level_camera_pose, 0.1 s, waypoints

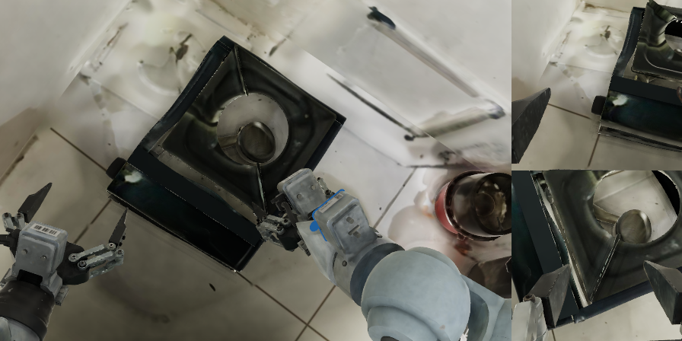R 104 695 34, -32 86 39, 81 3 59, 65. L -145 649 26, 27 59 76, 95 -2 -31, 101. Camera 869, 11 99 9, 99 -11 0
R526674259468586539581503559065 L464662257527559576595498469101

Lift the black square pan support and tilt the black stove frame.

R522677261462585537572501570059
